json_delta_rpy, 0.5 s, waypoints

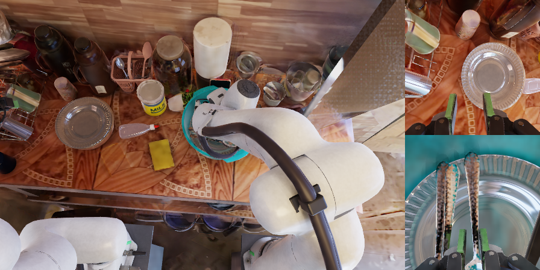R 431 -54 87, 0 24 -97, 100 -1 0, 20. L 377 597 295, 50 -14 -85, 20 -94 27, 35. Camera -15 -36 1150, 37 2 -93, 8 -100 1

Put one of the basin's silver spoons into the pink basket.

{"right": {"position": {"x": 2.1, "y": -0.8, "z": 2.9}, "rotation": {"roll": 0.2, "pitch": -0.1, "yaw": -0.1}, "grip": 0.23}, "left": {"position": {"x": 52.5, "y": -68.6, "z": 38.2}, "rotation": {"roll": 10.9, "pitch": -18.6, "yaw": -33.0}, "grip": 0.38}}
